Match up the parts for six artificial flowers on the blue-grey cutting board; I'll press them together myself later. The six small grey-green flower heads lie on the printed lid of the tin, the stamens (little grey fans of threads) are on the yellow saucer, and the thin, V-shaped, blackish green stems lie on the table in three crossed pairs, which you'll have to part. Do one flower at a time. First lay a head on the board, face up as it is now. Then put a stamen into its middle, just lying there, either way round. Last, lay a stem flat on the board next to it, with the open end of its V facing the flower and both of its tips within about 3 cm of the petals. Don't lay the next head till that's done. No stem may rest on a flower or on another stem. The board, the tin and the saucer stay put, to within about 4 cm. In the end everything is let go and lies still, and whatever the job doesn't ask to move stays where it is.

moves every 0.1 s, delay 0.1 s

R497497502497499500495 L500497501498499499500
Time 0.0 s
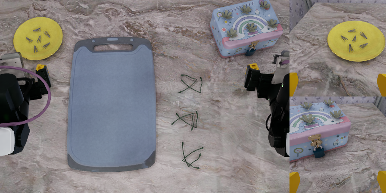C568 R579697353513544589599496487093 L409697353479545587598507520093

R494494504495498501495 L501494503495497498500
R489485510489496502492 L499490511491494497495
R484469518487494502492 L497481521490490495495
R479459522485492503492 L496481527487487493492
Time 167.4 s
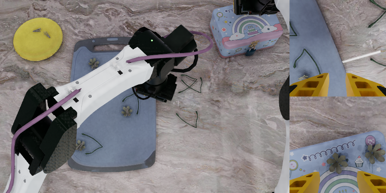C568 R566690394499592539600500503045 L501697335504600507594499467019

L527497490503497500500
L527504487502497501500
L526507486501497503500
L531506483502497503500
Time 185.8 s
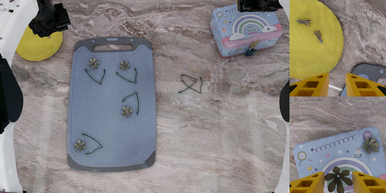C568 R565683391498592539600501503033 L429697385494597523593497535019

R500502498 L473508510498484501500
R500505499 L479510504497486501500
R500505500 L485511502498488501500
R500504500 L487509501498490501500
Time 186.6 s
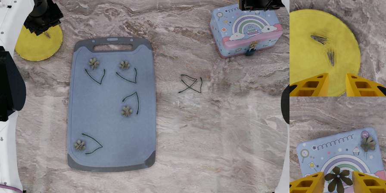C568 R565681391498592539600500504033 L421704390489597520584498554019

R500504500 L491506501499493501500
R499504500 L491504501499494501500
R499504500 L492502501500495501500
R500504500 L492499501500496501500
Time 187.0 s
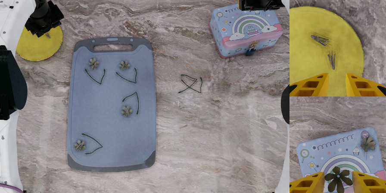C568 R565681391498592539600500504033 L421706390488598519582499558019

R500504500 L492497500
R500504500 L492497499
R500504500 L492498499
R500504500 L493497500
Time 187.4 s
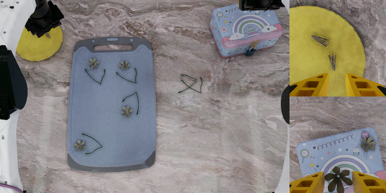C568 R565681391498592539600500504033 L420706390488597519581499559019

R499504500 L495498501
R500504500 L497499499
R500503500 L500502497
R500502501 L501503497
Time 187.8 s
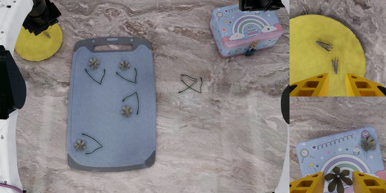C568 R565681391498592539600500504033 L418705391487597520580498561020

R499502501 L501502498
hold
hold
hold
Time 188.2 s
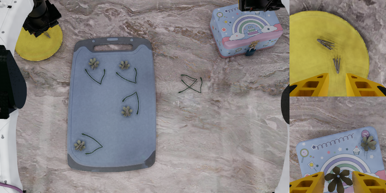C568 R565681391498592539600500504033 L418706390487597518580500561020

hold
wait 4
R492501497500499500500 L500505505502501500500
R484500492501497500500 L499510509504500500500
R472498486501495500500 L498516508503500500500
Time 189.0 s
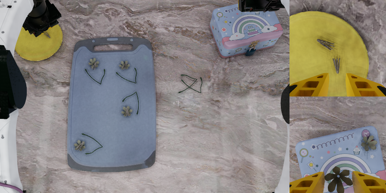C568 R565683390498593538600500504033 L418706390487597518580499561020

R461489482503493500500 L497522505501500500500
R459471486508493501500 L497525502
R459460487511493501500 L496523501499500500500
R461457488512494502500 L496520501
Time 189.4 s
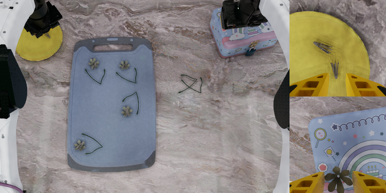C568 R554691383496596529599500513033 L418709391487597519580499561020

R462463485511494502500 L496517502
R472469490509497502500 L496514502
R472474489508497501500 L496512501
R470475489509497502500 L497509502
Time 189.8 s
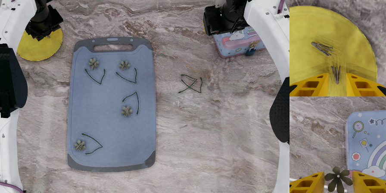C568 R542688378493595531598501521033 L418712391487598517579500561020

R464476483508495502500 L497508502
R471473488509496502500 L497507502
R470472490510496502500 L497507502
R470475490510497502500 L497505502
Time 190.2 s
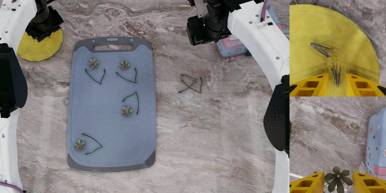C568 R531689372490595530596501529033 L418714391487598518579500561020

R466479486509496502500 L498503502
R473477490509497502500 L498503502
R472477490509497502500 L498503501
R472477491509498502500 L498503501500501500500
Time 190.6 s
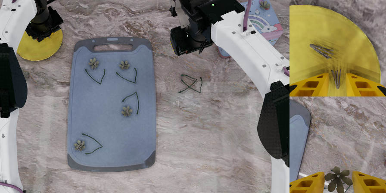C568 R521691367487595528593502536033 L418714391487597518579500561020

R467478488509497502500 L498503501
R473477491509498502500 L498503501
R472479490509497502500 L498503501500500500495
R473480490509497502500 L499503501500500500495
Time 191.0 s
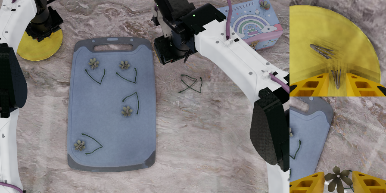C568 R510693362484595528591503542033 L418714391487597518579499561019

R469482488509497502500 L499503500499501500492
R474481491509498502500 L500503498498501500493
R472482491508497502500 L501503497498501500494
R472485492508498501500 L503503498
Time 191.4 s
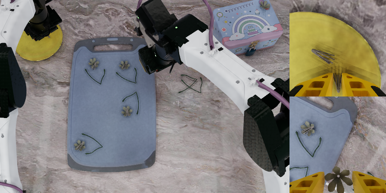C568 R500693356481594528587503549033 L417714392487597519579499561010

R467488490507497501500 L502503498
R472488493507498501500 L502503498
R470491494507497501500 L502503498498500500495
R468494497507498502500 L502503498498500500506
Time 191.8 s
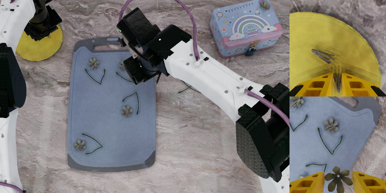C568 R491694350479594527584503555033 L417714392487597519579499561010

R462496495507497502500 L502503498
R467493497507498502500 L502503498
R466492497507497502500 L502502498
R465491497507497502500 L502502499
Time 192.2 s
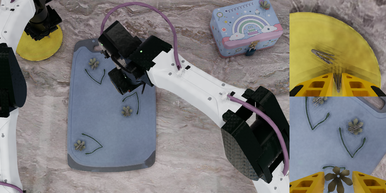C568 R482696345477594525580503560033 L417714392487597519579499561010

R460493495507497502500 L502502499
R468493496506498502500 L502502499
R469498494505497501500 L502498498
R469501496505497501500 L503494496
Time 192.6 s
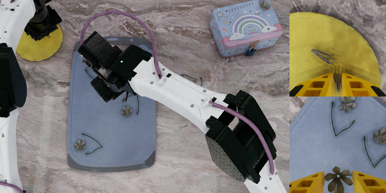C568 R471698341475593525575503566033 L417714392487597519579499561010

R463505495505497501500 L503491495500501500500
R471502495505498501500 L503491495
R475509498505497501500 L503479490
R477515504505497501500 L504468485
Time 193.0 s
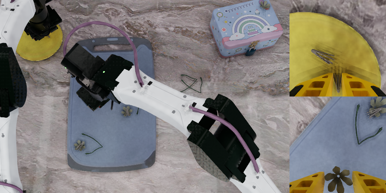C568 R462703337473594523571503571033 L417714392487597519579499561010

R480512509506498502500 L505466484
R483511512506498503500 L506454481
R487506512506498503500 L506441479
R487503512506498504500 L506436480
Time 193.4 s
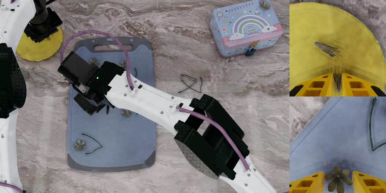C568 R459711337474594522570502572033 L417713389486598515580502560010

R488506512506499503500 L505432486505500499500
R490503510505499502500 L504439492507499499500
R492499509505499502500 L503449495507499499500
R493494508505500502500 L503455498507499499500
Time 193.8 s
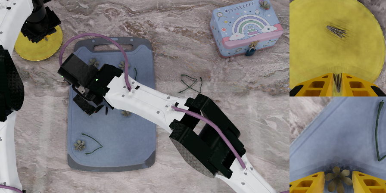C568 R457714338473594523569502572033 L418707385486598512580504560010

R493494508505500502500 L503456499507499499500
R494494508504500502500 L503456500508499499500
R494495507504500502500 L503455501508499499500
R495495507504500502514 L503456503509499499500
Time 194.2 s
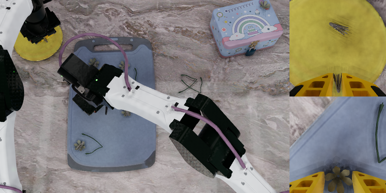C568 R457714338472593523569502572033 L418706384486598511580504560010

R496495506504500501513 L502461503508499499500
R499487503503500500508 L502471504507500499500
R502480500 L501483503505500499500
R510469496499499498500 L501494502
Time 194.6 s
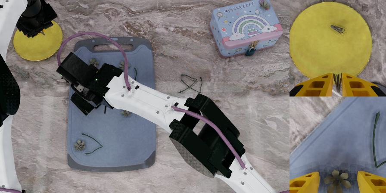C568 R455713340471592526569501573045 L418697384487598517580500560010

R518460492497498496500 L501501501
R522456491496497495500 L500504501
R533454493495497495495 L504504497500502500500
R543453495495497495495 L507504492500504500500
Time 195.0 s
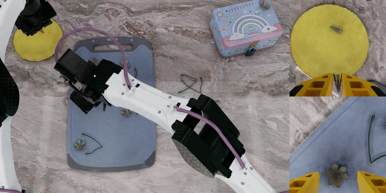C568 R457709339474593524567499574044 L419695384487597518580499560010

R551452498494497496492 L510503487499506500500
R558461501494497496492 L516499484502510500500
R561475499492496495492 L521497482504514500500
R560487495491495494492 L524498478504517500500
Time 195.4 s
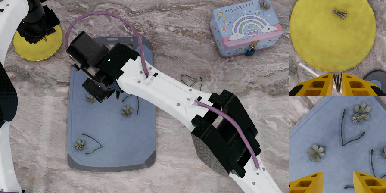C568 R468700343477594524566497575033 L422697377488598514582502557010

R543490490491495495492 L518498491505514500500
R541488489492495496492 L518500490505515500500
R543485490492495497492 L519503486504516500500
R552484491491495496493 L523504475502519501500
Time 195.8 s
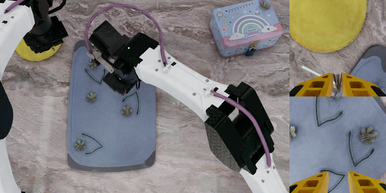C568 R481701346482597519563496577022 L428696369491598517589500546010

R543482492493497498500 L519501486503515500500
R544483492493497497500 L521499487504516500500
R544485489492495497500 L521501484504517500500
R550486489491495496500 L524504473503519500500
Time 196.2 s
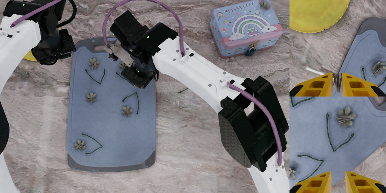C568 R492701349486598517561495579017 L435695361493598519594500533010

R542486488491496497500 L518503483503515500500
R544485488492497497500 L520501485503515500500
R544485487492496497500 L521503484504516500500
R550485486491495497500 L525506474502519500500
